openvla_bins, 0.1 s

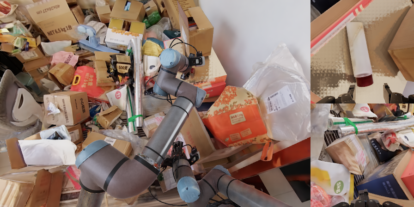R 107 225 826, -5 -30 95, 27 -92 -28, 0. L 214 -196 850, 53 -5 85, 34 -91 -26, 49. Camera 1095, -2 -57 -82

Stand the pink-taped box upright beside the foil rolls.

128 128 128 128 128 128 0 126 128 125 128 128 128 141
